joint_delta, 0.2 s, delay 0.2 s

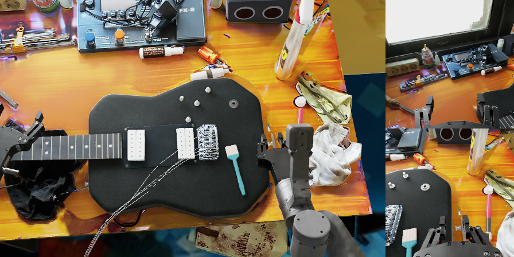R joints -17 24 -16 -133 41 43 -39, 419 -174 86, 85 5 -52, 4 -100 -3, 28. L joints 4 13 -30 -125 -2 48 -48, 463 315 214, 92 -27 -27, -29 -96 -1, 70. Camera 122 15 1041, 33 -2 -94, -7 -100 0

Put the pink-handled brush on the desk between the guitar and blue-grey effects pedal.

R674414610632682708350499
